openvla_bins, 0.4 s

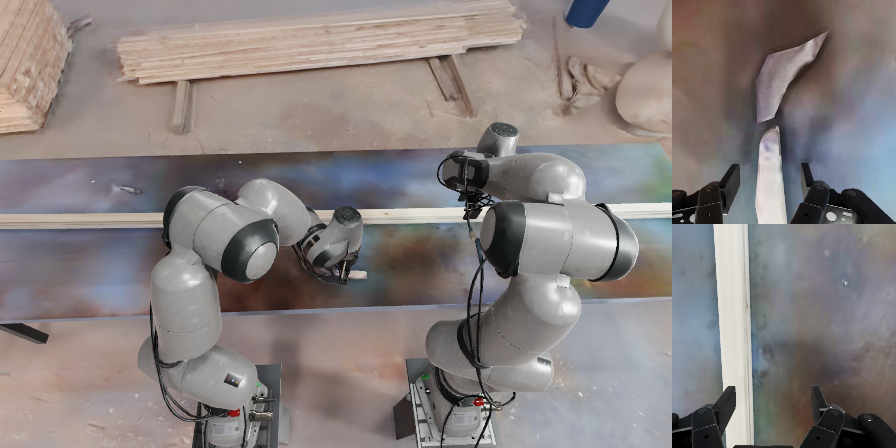R 418 -49 1227, 0 53 85, 2 84 -53, 70. L 30 164 1266, 0 53 85, 13 -84 53, 58. Camera 1178, 0 -53 -85

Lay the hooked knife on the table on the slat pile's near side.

128 128 128 128 128 128 200 128 96 77 129 128 127 167
